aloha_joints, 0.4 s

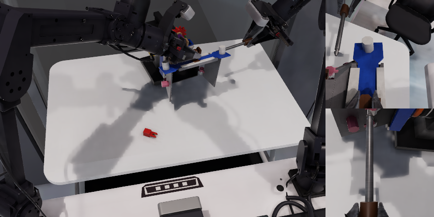R joints -14 120 103 -82 -40 -127, 389 -293 151, 1 64 -77, 95 23 21, 16. L joints -40 105 78 -11 37 9, 307 -107 199, 1 -87 -49, -93 -19 32, 15. Camera -271 78 698, 64 -12 -76, -19 -98 0
[-0.703, 1.840, 1.354, -0.186, 0.654, 0.164, 0.17, -0.245, 2.087, 1.793, -1.424, -0.695, -2.213, 0.18]

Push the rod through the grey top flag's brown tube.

[-0.703, 1.840, 1.354, -0.186, 0.655, 0.164, 0.00, -0.208, 2.073, 1.786, -1.408, -0.727, -2.159, 0.00]
